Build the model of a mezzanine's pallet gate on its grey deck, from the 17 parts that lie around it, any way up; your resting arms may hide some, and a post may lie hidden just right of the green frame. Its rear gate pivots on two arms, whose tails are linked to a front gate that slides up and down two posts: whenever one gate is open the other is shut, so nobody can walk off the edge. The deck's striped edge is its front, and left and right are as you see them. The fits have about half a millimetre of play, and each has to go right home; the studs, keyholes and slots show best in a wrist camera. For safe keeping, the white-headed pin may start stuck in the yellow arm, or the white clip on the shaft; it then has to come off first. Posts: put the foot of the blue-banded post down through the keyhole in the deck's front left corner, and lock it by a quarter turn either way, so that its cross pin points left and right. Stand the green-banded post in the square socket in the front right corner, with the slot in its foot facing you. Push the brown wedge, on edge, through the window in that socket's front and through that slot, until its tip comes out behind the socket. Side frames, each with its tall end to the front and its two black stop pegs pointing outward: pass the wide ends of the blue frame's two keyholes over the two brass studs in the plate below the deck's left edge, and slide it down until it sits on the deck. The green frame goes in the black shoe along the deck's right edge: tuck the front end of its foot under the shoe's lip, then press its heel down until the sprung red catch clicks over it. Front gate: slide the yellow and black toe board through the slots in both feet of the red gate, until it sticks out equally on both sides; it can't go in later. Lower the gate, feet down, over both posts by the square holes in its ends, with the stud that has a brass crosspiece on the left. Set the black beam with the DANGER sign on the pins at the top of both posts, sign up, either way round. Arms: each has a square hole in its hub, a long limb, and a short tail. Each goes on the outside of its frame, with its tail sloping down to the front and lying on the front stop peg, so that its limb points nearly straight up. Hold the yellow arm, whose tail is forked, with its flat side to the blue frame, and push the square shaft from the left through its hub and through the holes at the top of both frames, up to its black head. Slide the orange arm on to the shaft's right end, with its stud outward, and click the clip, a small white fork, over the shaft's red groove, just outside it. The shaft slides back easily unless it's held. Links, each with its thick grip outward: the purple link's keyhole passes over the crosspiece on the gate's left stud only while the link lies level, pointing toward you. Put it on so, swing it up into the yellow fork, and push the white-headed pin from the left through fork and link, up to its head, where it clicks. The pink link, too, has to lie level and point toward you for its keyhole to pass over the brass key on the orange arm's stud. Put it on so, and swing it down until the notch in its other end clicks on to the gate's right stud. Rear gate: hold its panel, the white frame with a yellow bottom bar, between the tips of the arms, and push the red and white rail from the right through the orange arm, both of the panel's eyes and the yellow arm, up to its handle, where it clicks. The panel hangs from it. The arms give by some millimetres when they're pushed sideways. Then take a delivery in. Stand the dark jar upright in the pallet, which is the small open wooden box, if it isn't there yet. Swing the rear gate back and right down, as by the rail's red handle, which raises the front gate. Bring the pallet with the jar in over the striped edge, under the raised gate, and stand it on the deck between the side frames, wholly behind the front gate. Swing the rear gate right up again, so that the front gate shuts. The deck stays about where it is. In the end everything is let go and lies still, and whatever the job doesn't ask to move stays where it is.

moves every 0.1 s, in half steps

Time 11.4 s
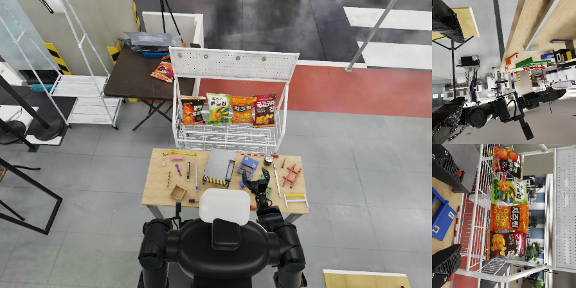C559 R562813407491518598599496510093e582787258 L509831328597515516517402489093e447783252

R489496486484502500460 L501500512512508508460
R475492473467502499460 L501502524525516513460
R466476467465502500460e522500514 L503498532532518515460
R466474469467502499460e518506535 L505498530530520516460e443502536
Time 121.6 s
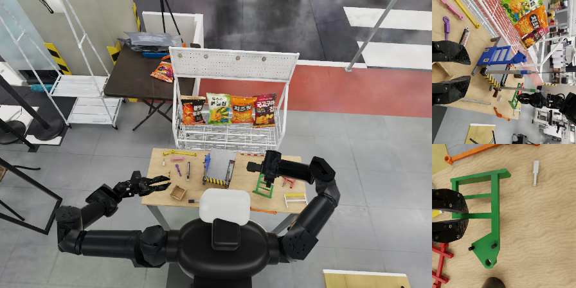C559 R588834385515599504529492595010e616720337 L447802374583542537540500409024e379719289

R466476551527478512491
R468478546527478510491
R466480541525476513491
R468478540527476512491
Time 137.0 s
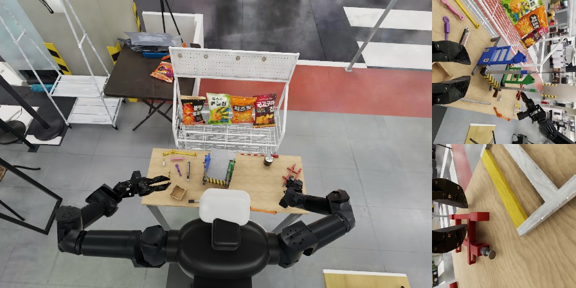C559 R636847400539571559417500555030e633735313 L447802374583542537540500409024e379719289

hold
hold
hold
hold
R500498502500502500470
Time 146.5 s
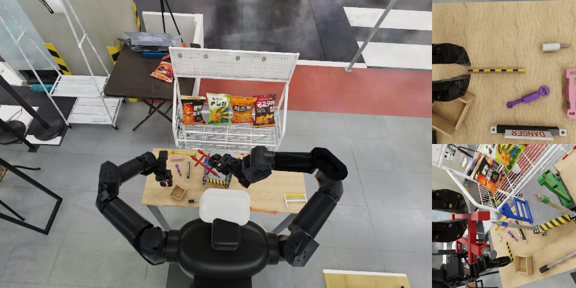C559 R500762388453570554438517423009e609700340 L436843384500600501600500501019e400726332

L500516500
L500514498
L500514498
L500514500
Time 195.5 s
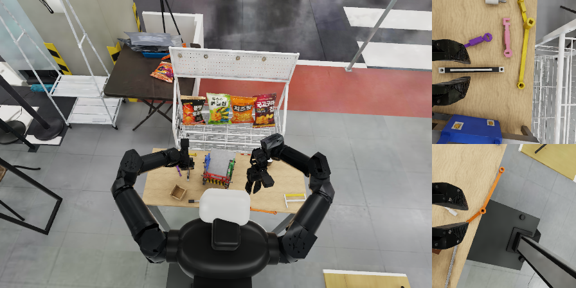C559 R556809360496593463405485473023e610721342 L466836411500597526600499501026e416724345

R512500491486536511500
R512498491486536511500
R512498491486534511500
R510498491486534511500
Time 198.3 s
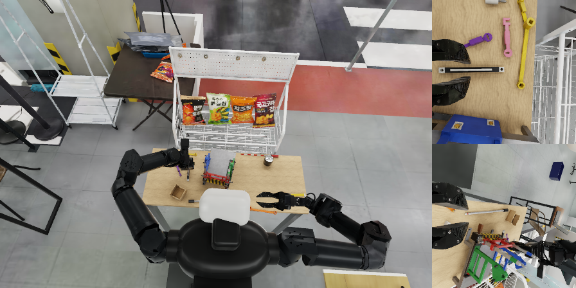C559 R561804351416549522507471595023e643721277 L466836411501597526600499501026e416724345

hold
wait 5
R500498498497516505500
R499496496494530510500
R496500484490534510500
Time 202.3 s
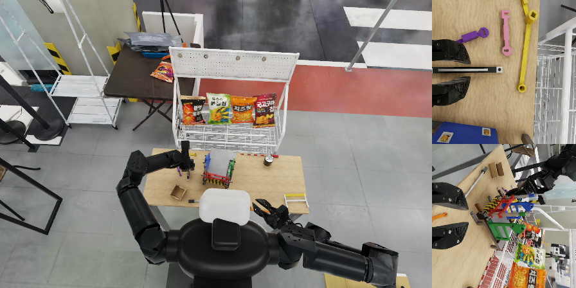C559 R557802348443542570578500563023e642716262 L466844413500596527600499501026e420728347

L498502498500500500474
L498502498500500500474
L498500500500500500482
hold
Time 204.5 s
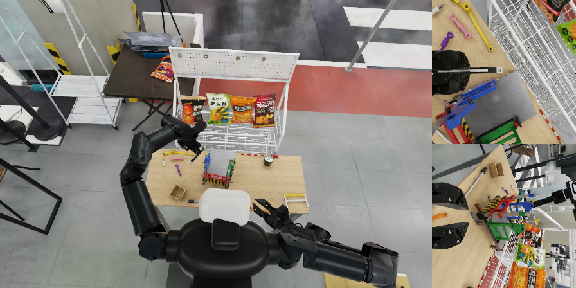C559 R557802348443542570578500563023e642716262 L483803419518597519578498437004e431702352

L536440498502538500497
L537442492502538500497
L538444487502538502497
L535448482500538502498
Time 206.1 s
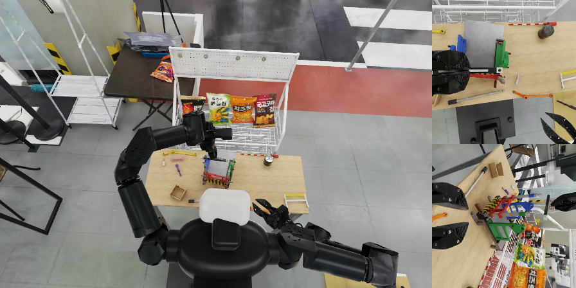C559 R557802348443542570578500563023e642716262 L506772395527596494487497401004e434679345

L507502484502508500498
L508510482500510500498
L509512484500510500498
L509510486500508500498
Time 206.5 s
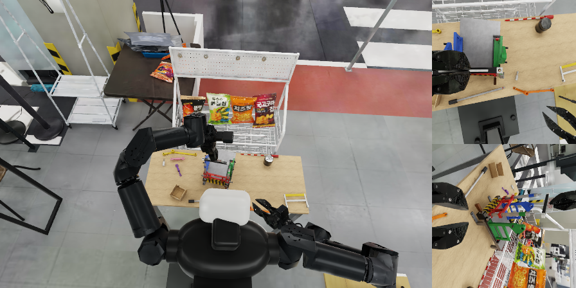C559 R557802348443542570578500563023e642716262 L507773392526596493481497402004e433679345

L509510484500506498498
L507508486500506498498
L506508488500506500498
L506508488500506500498
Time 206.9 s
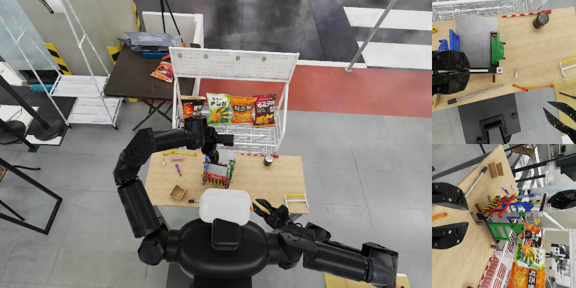C559 R557802348443542570578500563023e642716262 L508775389526596491477497403004e433679345

L506506490
L503504495
hold
hold
L504502499
L504502499
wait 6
L503502497
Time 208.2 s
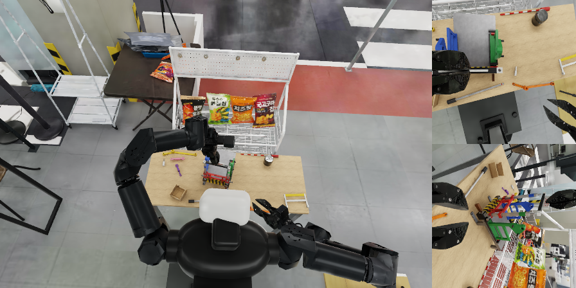C559 R557802348443542570578500563023e642716262 L509776388526596491476497403004e433680345

L505506495500498502497
L505504495
L503500497
hold
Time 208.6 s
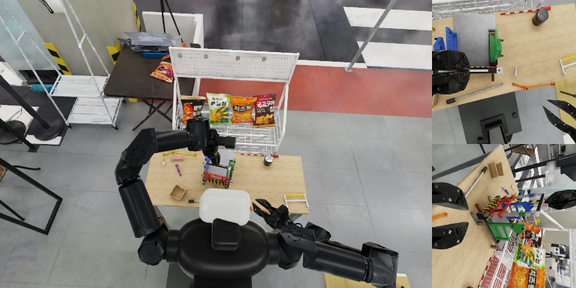C559 R557802348443542570578500563023e642716262 L510776388525596491476497403004e434680345

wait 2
L500500498
L500500498498498500498
L500502500
L500504500
L500506498
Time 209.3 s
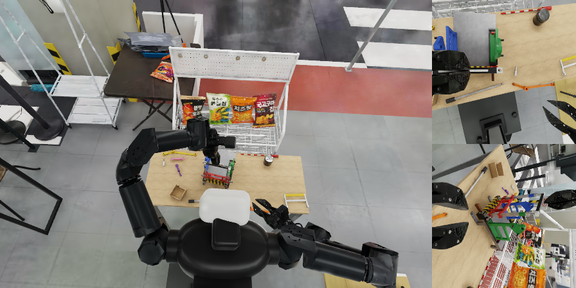C559 R557802348443542570578500563023e642716262 L510777388525596491477497403004e435680346

L500506500
L500510500
L498514500
L498514500
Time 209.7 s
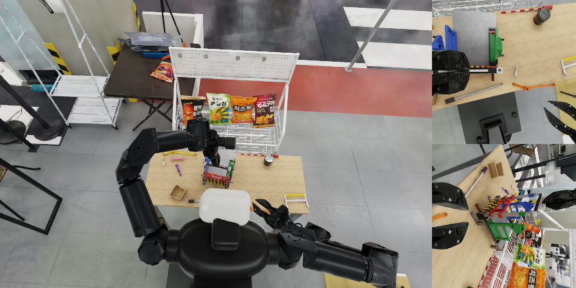C559 R557802348443542570578500563023e642716262 L510779388525596491477496403004e435681346

L500514500
L500516500
L498514500
L498508500
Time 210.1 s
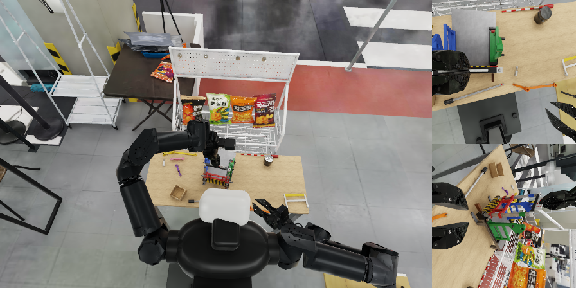C559 R557802348443542570578500563023e642716262 L510781388525596491477497403004e435682347

L498504500
L498504498
L498504498
L498504498
L498504498
L498504498
L498504498
L500500500
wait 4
L500500500500500500515
L500500500500500500515
L500500500500500500513
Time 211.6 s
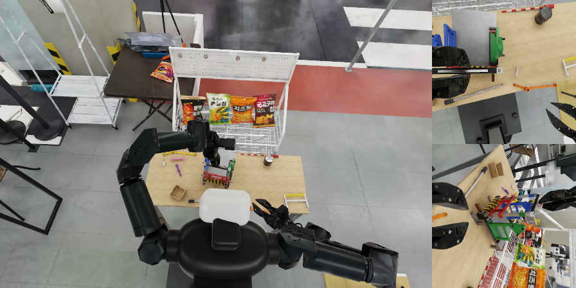C559 R557802348443542570578500563023e642716262 L510781388525596491477497403014e435682347

L502498500500500500506
hold
hold
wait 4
L497486503
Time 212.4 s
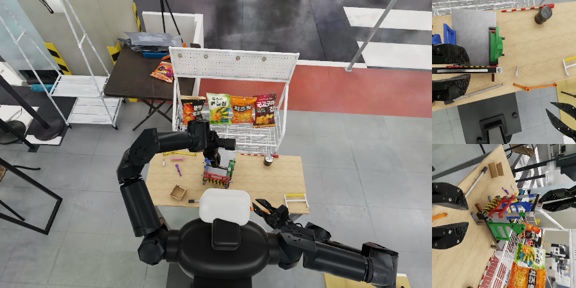C559 R557802348443542570578500563023e642716262 L510781388525596490477496403018e435681347

L493472504
L485448507
L482430510
L477466534505492497500
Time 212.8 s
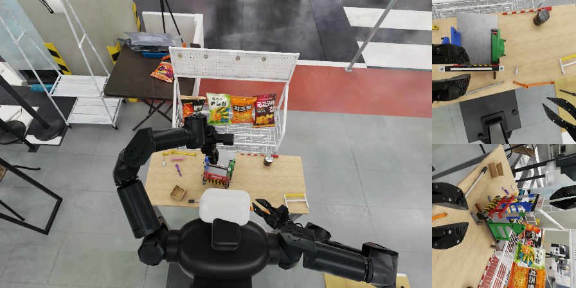C559 R557802348443542570578500563023e642716262 L507772389526596491478496403018e433678344

L472508556507484494500
L464532557503482493500
L463536556503480493500
L461536554505478493500
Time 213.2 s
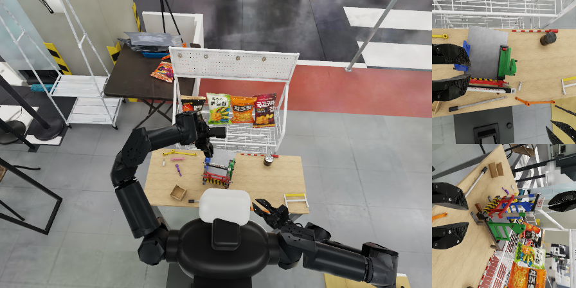C559 R557802348443542570578500563023e642716262 L501776401531595498491501400018e429682345

L462536550505480493500
L460536550505480493500
L460538550502478491500
L460540548502478491500e474544504
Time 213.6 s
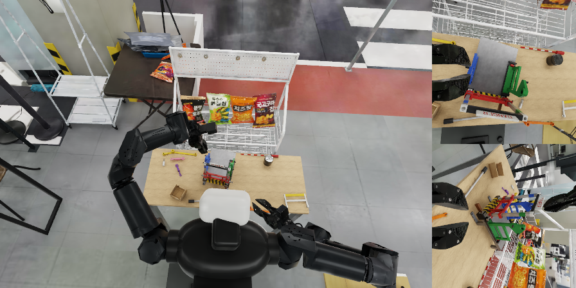C559 R557802348443542570578500563023e642716262 L493783411536593506506504400018e424688346

L457542547505476493500
L459540546505476493500
L459538544504478491500
L458538542504478491500
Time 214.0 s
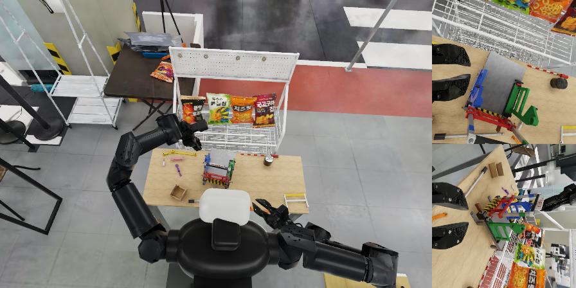C559 R557802348443542570578500563023e642716262 L485790421539591515523506403018e420696346

L454542541504476491500
L459538538504478491500
L457540535504476491500
L455542535504474491500
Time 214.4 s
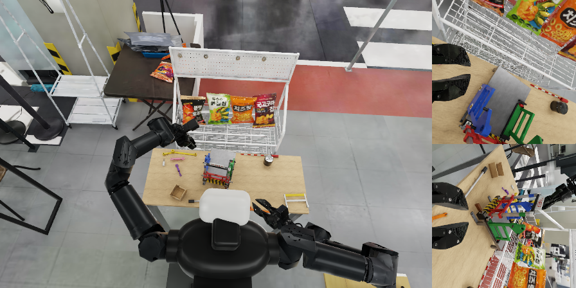C559 R557802348443542570578500563023e642716262 L476798429541587525539508408018e416703345

L457538528505478493500
L457540526505478493500
L455542527506474490500
L455538520505478493500
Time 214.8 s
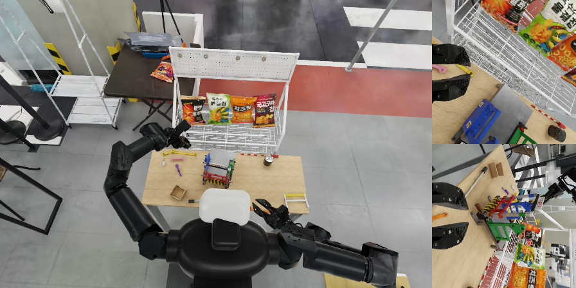C559 R557802348443542570578500563023e642716262 L467806435541584535554508417018e412710344

L455540517502478491500
L454540523506474490500
L454540515503478493500
L457542508502478491500
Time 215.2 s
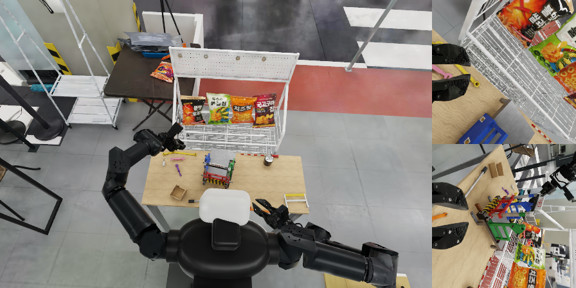C559 R557802348443542570578500563023e642716262 L460813438540581542566507425018e409715342

L452540515506472490500
L454540504503478493500
L455540502505478493500
L450540507508474490500
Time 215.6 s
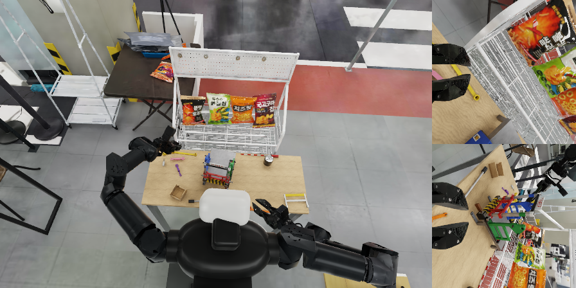C559 R557802348443542570578500563023e642716262 L451820441536576554580505440018e406722338

L454540498503480493500
L454542494501478494500
L457534500506476490500
L453540490503478493500
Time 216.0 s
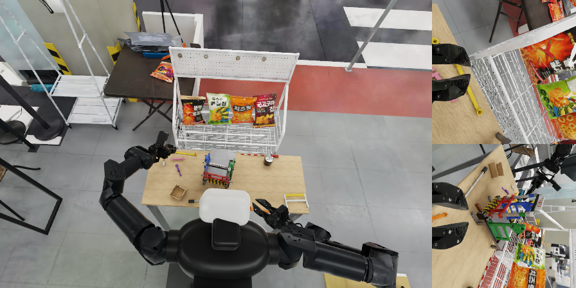C559 R557802348443542570578500563023e642716262 L442828441531572561588501453018e403728335

L468540495502486498500
L489532505502492498500
L495530505502494498500
L497524503
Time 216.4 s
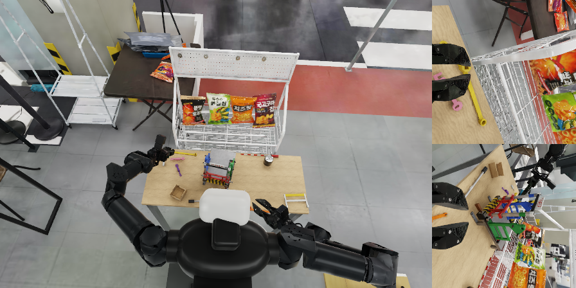C559 R557802348443542570578500563023e642716262 L439833441529571564591500458018e404732334

L497520503
L498516502500498500500
L498514502502496498500
L497514505
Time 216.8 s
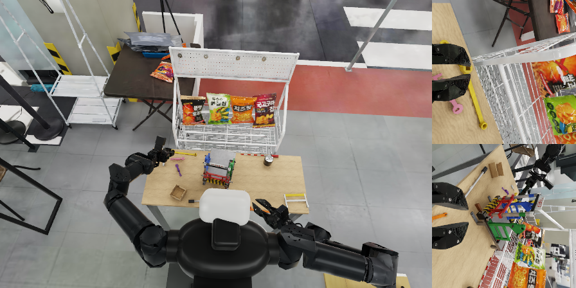C559 R557802348443542570578500563023e642716262 L438837442528571565592500460018e406735335

L495516503
L498510502500498500500
L500504500
hold
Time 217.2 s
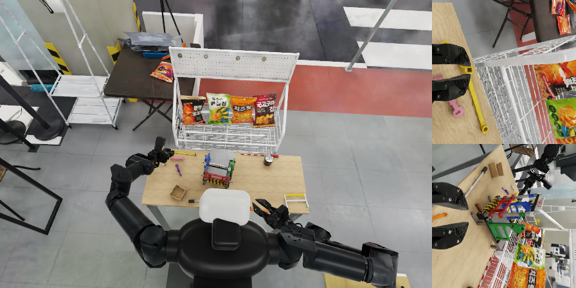C559 R557802348443542570578500563023e642716262 L437839442528571565592500461018e407736335

hold
hold
L500500500500500500524
L502500500500500500524
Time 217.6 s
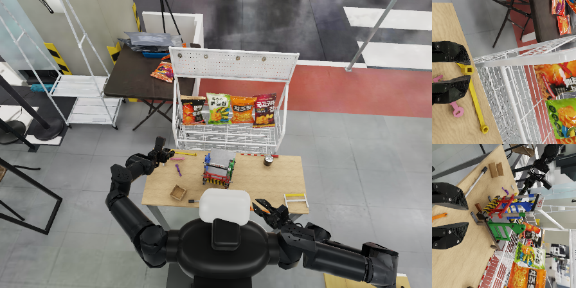C559 R557802348443542570578500563023e642716262 L437839442528571565592500461029e407736335

L500500500500500500519
L500500500500500500508
hold
hold
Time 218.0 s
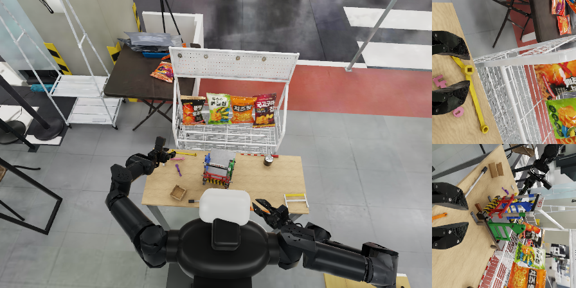C559 R557802348443542570578500563023e642716262 L437839442528571565592500461042e407736335

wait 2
L502512508502498500500
L503522514
L506524509500498498500
L504518509
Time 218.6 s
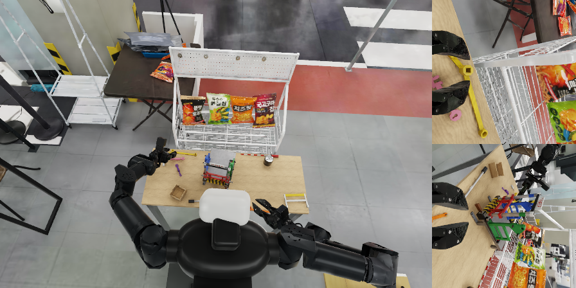C559 R557802348443542570578500563023e642716262 L438842444527570566593499463042e410739337

L502514510
L504512507
L503508503
L503508505
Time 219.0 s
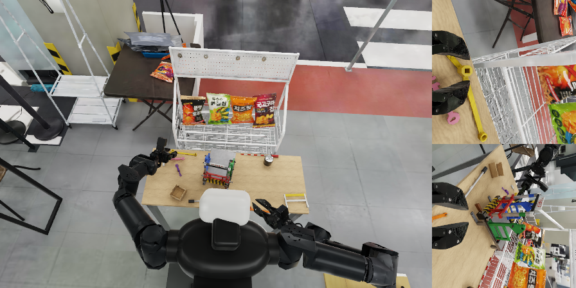C559 R557802348443542570578500563023e642716262 L438844446527570566593499463042e413742338

L504510507
L506512507
L503508503
hold
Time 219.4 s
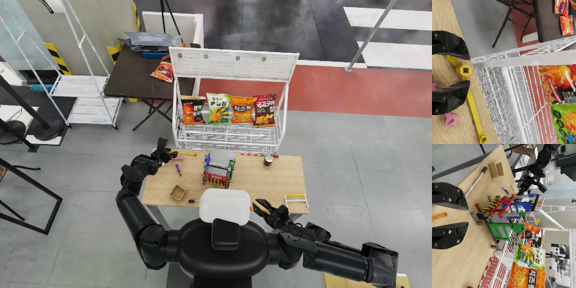C559 R557802348443542570578500563023e642716262 L439846447527570566593499463042e416743339

hold
hold
hold
L500500500500500500460
L500500500500500500460
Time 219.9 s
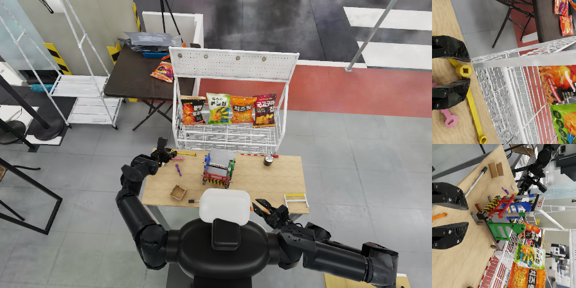C559 R557802348443542570578500563023e642716262 L439846447527570566593499463033e416743339

L500500500500500500468
L500502498500498500482
L500502498500498500482
L500502498500500500482
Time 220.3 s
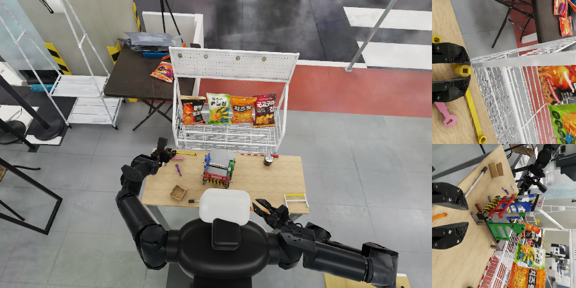C559 R557802348443542570578500563023e642716263 L439846447527570566593499463020e415743338

hold
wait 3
R472494511503496505509 L493478489497502497490
R443488521504492509509 L487452480496504493490
R430482524505488511507 L480434484498502490490
